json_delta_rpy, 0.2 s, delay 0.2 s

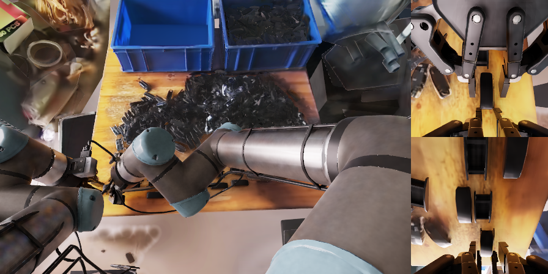R 290 308 31, -1 53 -85, -100 0 0, 34. L 289 351 17, 0 -25 -97, -100 0 0, 18. Camera 69 66 753, 46 -3 -89, -3 -100 2

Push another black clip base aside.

{"right": {"position": {"x": -1.2, "y": -3.5, "z": 2.9}}, "left": {"grip": 0.00}}
